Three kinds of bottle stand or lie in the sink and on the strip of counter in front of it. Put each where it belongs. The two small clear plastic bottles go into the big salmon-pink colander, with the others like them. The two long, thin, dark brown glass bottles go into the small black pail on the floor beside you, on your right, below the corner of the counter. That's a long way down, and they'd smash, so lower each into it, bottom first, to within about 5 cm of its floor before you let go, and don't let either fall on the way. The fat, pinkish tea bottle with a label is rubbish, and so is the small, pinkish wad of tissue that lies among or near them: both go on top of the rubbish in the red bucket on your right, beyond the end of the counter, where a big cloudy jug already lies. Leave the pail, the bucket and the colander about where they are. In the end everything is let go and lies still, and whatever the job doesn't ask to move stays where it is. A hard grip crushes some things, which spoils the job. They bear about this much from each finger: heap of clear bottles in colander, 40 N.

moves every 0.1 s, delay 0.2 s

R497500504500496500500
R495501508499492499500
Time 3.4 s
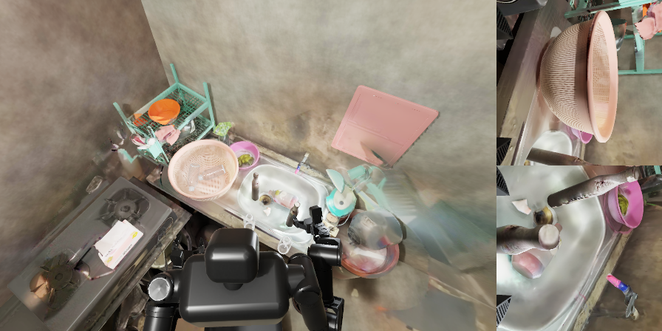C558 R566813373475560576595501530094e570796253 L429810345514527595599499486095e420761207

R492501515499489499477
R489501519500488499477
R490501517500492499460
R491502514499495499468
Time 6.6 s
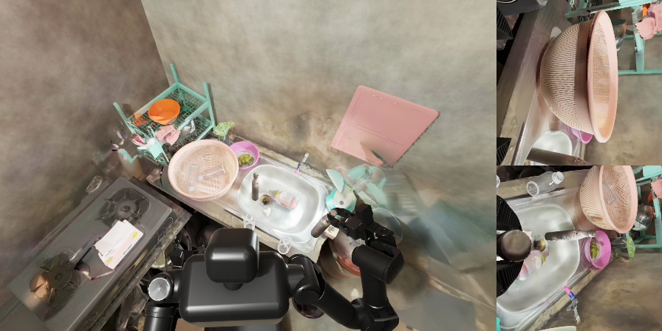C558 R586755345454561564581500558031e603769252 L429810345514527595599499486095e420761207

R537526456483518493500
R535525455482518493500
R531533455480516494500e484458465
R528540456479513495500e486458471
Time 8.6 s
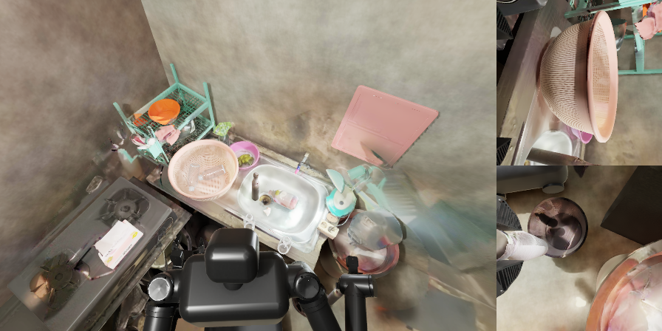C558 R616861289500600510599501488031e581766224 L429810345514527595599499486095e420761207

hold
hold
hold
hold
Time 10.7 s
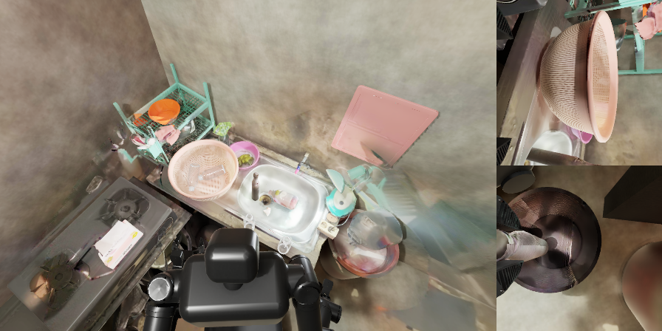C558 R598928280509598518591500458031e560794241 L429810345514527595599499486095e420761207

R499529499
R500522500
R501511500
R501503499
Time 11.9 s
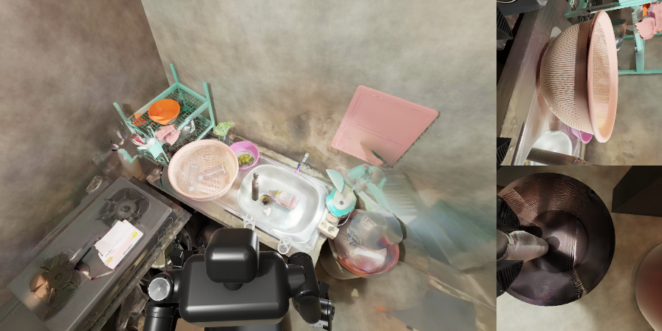C558 R597944279508598517590500456031e564802264 L429810345514527595599499486095e420761207

hold
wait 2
R500500500500500500516 L514503510498506500500
R500500500500500500516 L528506520496512501500
R500500500500500500513 L545502530496519502500e451538536
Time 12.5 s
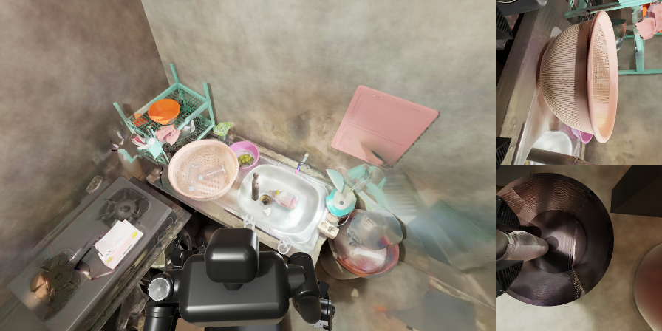C558 R597944279508598517590500456032e564802264 L430811345515528595599499484095e418763208

R499500499500500500506 L556502533494524502500e446548553
R499485498 L560497529494526503489
R498471496500499501500 L560492525495525504489
R499458494e503471435 L558488517496525505481
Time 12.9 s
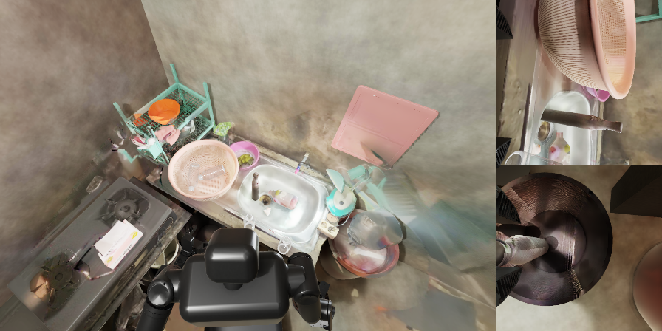C558 R597943279508598517590500457047e564801261 L449815356540539583590498457094e402777224

R502454496e509467444 L557484511496524506486
R505449495 L554482503497522506490
R508444495 L552479497498522506495
R515452498 L542482493498518505500
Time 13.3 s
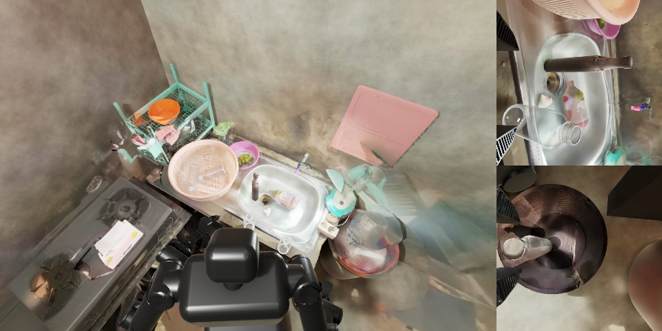C558 R598929278508598517590500457047e565792241 L469814361560550562573498432077e393793250

R515463500e516473480 L533481494499514504500
R509480500e513483490 L519489496500507502500
R503494497 L506493501
R498500497 Le498498504
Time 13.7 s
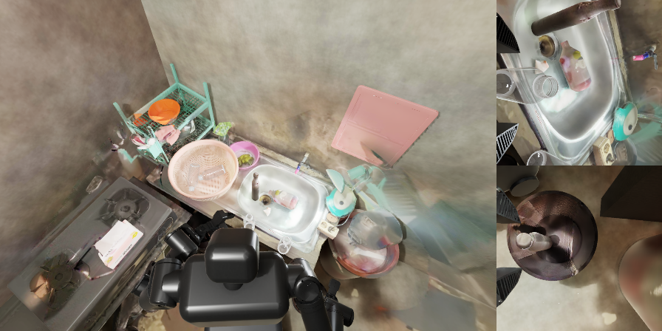C558 R601910278507598518590501457047e569780228 L487808358570558542553498415073e396799279

R499500498 Le498498504
R499500498 L499499502
hold
hold
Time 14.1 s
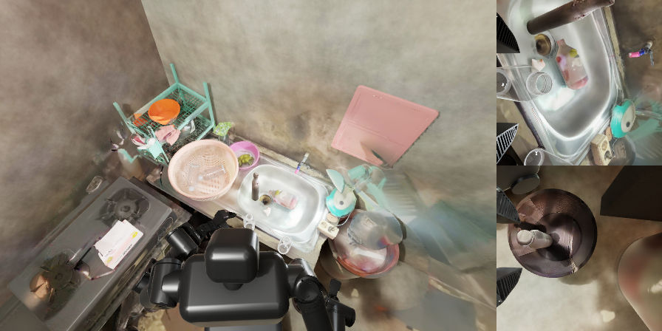C558 R602908277508598518591501458047e570779227 L489806358570557542551500414073e396799281

hold
hold
L505504506499507501500
L509508511499513502500
L516515518500512502492
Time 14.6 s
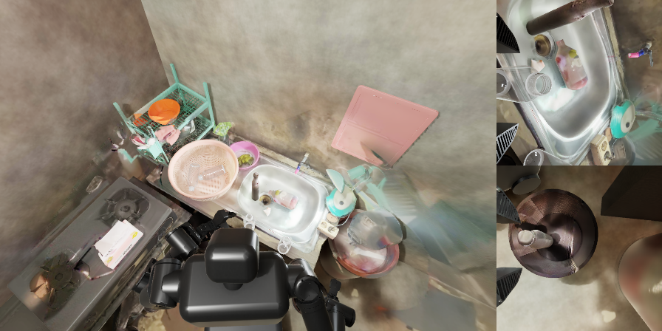C558 R602909277508598517590501457047e570779227 L489806358571557540550499413073e395799283

L524521517500511502492
L524522512499507502487
L521518509500503501491
L514509504500502500463
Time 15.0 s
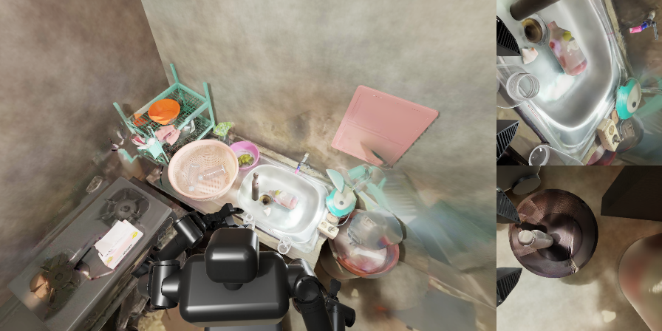C558 R602909277508598517590501457047e570779227 L497813365576559528535499406066e393795295

L505504501500501500467
L501500501500500500476
L501500499500500500489
L501500500500500500489
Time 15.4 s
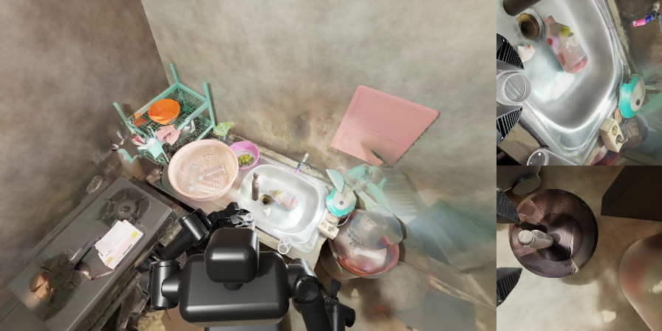C558 R602909277508598517590501457047e570779227 L501816367576560526533499406039e395795299

L501500500500500500489
L500484501
L498468502501500499490
L495447511503501496490
L490439516502501495490
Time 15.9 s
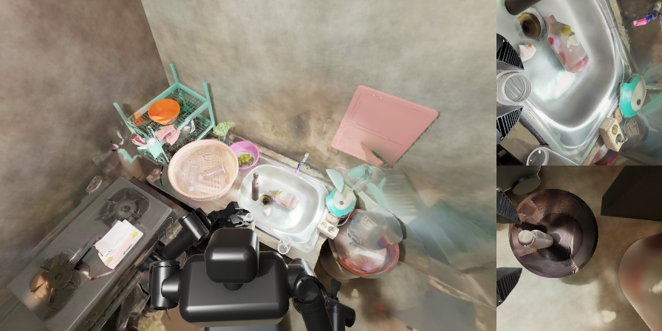C558 R602909277508598517590501457047e570779227 L501813366576560526533499406039e396795301

L485435525503500494490
L483436527503501493490
L478440532503500494490
L476443534503500494490
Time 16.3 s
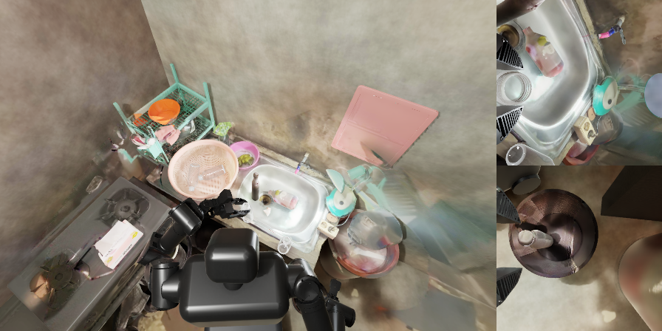C558 R602909277508598517590501457047e570779227 L496789372581554525530498405039e397791310

L472446536503499495490e483469525
L469449539503498496490e479465522
L464455545503497498490
L462462545502496499490
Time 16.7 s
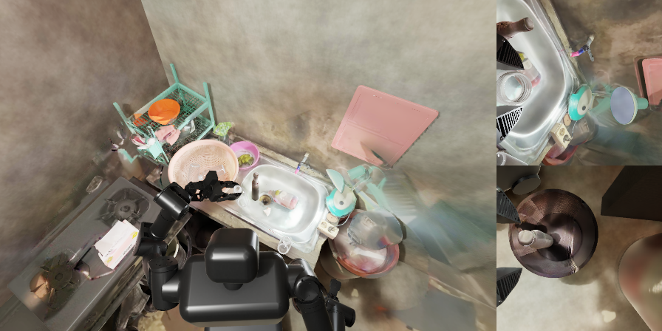C558 R602909277508598517590501457047e570779227 L486767385585547526530499404039e393781320

L458475549501494502490
L457486550501493503490
L459508549500492505490
L462525547498492506490
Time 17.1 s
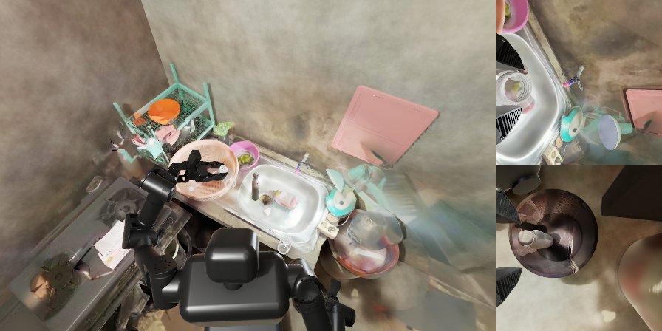C558 R602909277508598517590501457047e570779227 L472754401584546531534501406039e387769326

L472544538496494506490
L479554532497494505490
L488564523496496504490
L493567519496497503490
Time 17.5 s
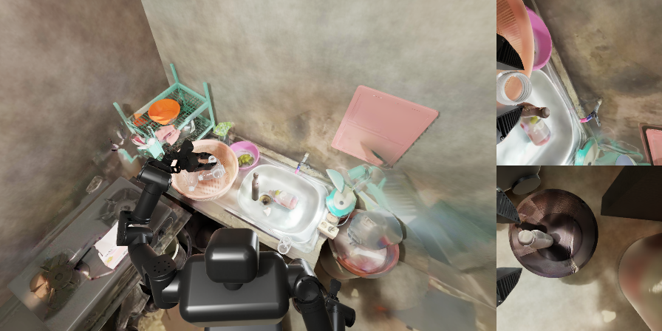C558 R602909277508598517590501457047e570779227 L456765421575553539545503411039e384764327

L497568515496497502490
L497569511496497502490
L499564507497498502490
L500558504497499501490
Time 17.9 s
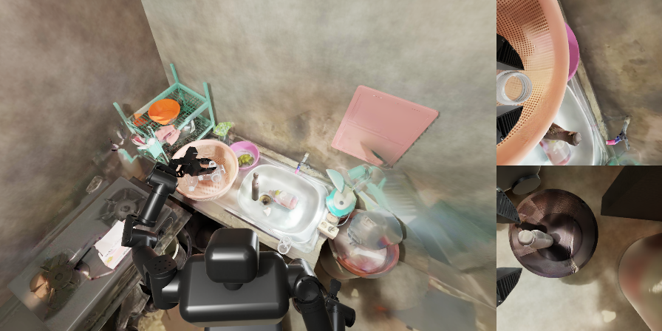C558 R602909277508598517590501457047e570779227 L452791430571557541549501413039e387770325

L501544502
L500534500
L500517500500500500521
L499509499499500500521
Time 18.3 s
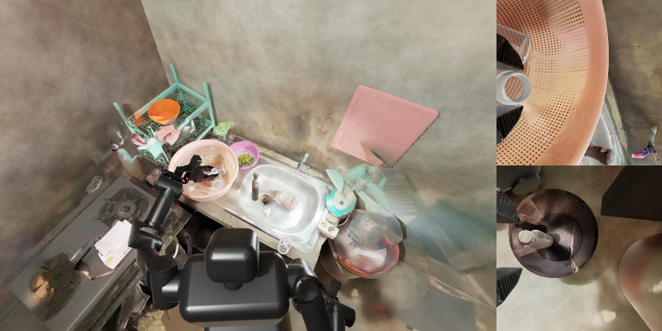C558 R602909277508598517590501457047e570779227 L452811432570559540550500413039e390776324

L500502500500500500517
L501501500500500500507
hold
hold
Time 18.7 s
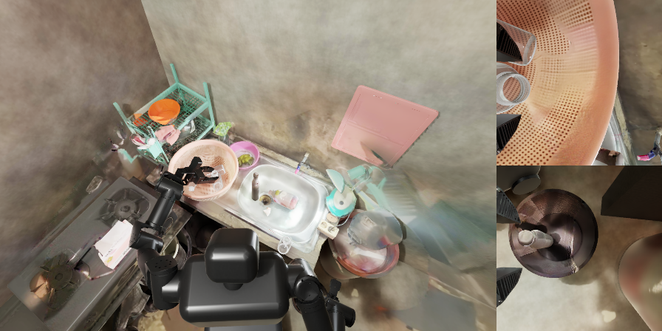C558 R602909277508598517590501457047e570779227 L452815431570559540550499413058e391777323

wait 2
L495486493
L489472487500502501500
L498456478500506501500
L513447470500509500500
